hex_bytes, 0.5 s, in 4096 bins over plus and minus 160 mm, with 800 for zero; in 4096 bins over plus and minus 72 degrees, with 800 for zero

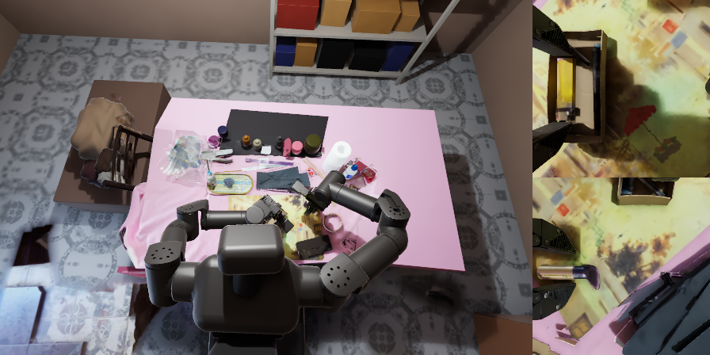R 230 1271 279, 0 100 0, 65 0 76, 41. L 24 1278 240, 0 100 0, -72 0 -69, 87. Camera 1295, 0 94 33, 100 0 0

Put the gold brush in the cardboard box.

7F97F68078027FE807F2E804801727800800800315
